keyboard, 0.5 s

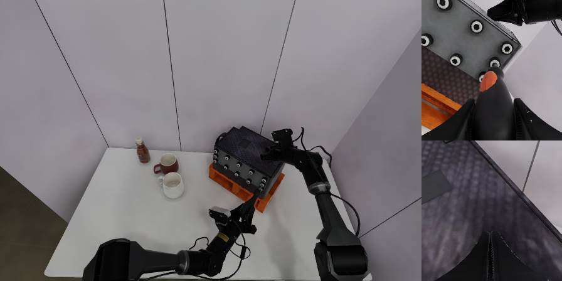R 251 637 544, -26 64 73, 94 1 33, 0. L 147 695 324, 62 6 78, 66 -59 -47, 32. Camera 901, 2 74 68, 100 -3 0

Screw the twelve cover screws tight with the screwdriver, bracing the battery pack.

L> r1 w1 i34 j49 x32
